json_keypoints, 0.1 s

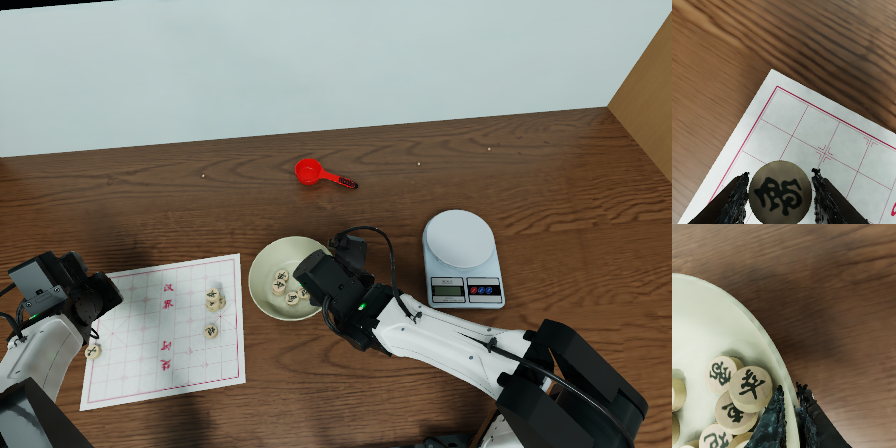R 322 -28 101, 66 9 -74, -14 -96 -24, 8. L 338 426 89, 54 29 -79, 51 -86 4, 25. Camera 23 -15 813, 50 -3 -87, -10 -99 -2
{"right": {"points": [241.9, -38.3, 189.7, 323.5, -14.8, 103.8, 319.6, -41.4, 97.2]}, "left": {"points": [273.9, 391.5, 184.3, 349.7, 406.8, 89.8, 326.6, 445.3, 88.2]}}

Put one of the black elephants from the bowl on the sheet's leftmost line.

{"right": {"points": [242.0, -38.4, 189.6, 323.0, -18.6, 102.8, 320.2, -37.8, 98.1]}, "left": {"points": [267.2, 413.6, 171.5, 346.6, 423.9, 79.8, 330.0, 462.7, 79.4]}}
